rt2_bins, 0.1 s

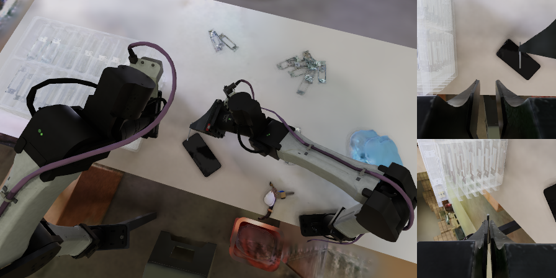R 331 42 184, 42 77 -48, -13 -47 -87, 2. L 312 138 312, 59 -19 -78, -32 -95 -1, 21. Camera 126 12 788, 25 -1 -97, -6 -100 0

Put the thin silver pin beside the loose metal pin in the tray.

0 132 137 132 139 125 124 255 128 128 128 128 128 128 193
